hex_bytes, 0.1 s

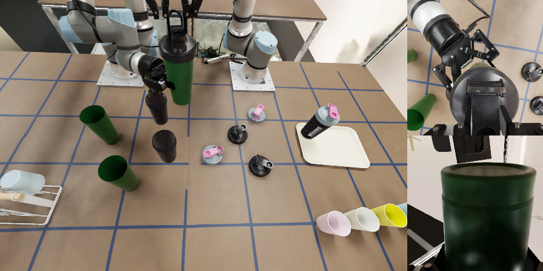R -39 360 399, 75 -25 -61, 63 -1 78, 75. L -47 217 403, 0 100 0, 98 0 21, 31. Camera 709, 5 86 50, 100 -6 0

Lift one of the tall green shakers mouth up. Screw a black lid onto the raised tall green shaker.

8008008008008008009A98007FD8048017FD921FFE
